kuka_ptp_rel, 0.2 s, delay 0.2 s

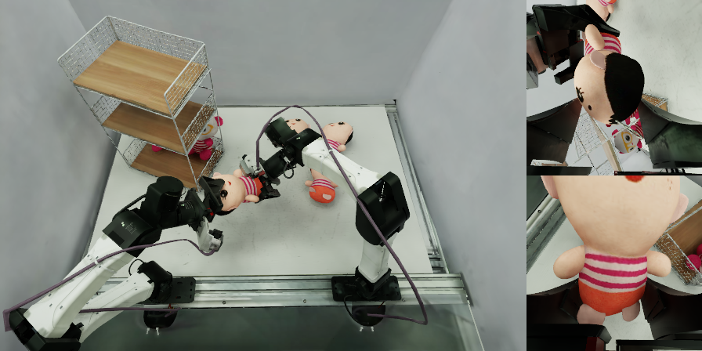R joints 36 107 91 -53 -55 -76, 258 34 182, -32 77 -55, 87 47 15, 70. L joints -37 44 46 -39 18 98, 204 128 245, 42 -71 -56, -36 44 -82, 86. Camera -156 7 968, 51 -1 -86, -1 -100 0

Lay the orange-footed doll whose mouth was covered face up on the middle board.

R: PTP_REL {A1 0.08, A2 -0.02, A3 0.02, A4 0.04, A5 0.08, A6 0.02}
R: GRIP(29.9)
L: PTP_REL {A1 -0.02, A2 0.33, A3 -0.58, A4 0.90, A5 -0.08, A6 -0.06}
L: GRIP(85.8)
